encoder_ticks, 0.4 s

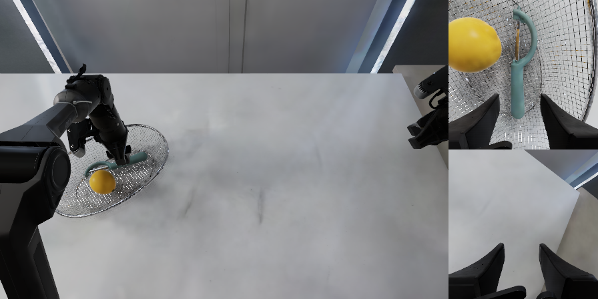R joints -14 85 -73 17 53 -57, 375 -357 245, 55 5 -83, 47 -84 26, 46. L joints -3 121 -91 -3 63 -114, 421 299 65, 1 1 -100, 93 38 1, 53. Camera -22 32 714, 57 1 -82, 1 -100 0
1883,3015,1221,2236,2653,1404,46,2017,3425,1016,2017,2762,751,53

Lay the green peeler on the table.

1883,3015,1221,2235,2653,1405,46,2014,3436,1042,2016,2728,751,54
